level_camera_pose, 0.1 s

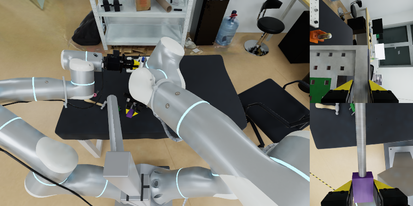R -105 693 396, -47 85 -22, 88 46 -12, 26. L -89 689 704, 95 25 17, 27 -96 -4, 19. Camera 965, 1 84 55, 100 -2 0
R474673349453585478588546488026 L478672426595525517527404496019

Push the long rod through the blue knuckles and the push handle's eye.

R474673347452585478588546488000 L478673425595525516526404496000
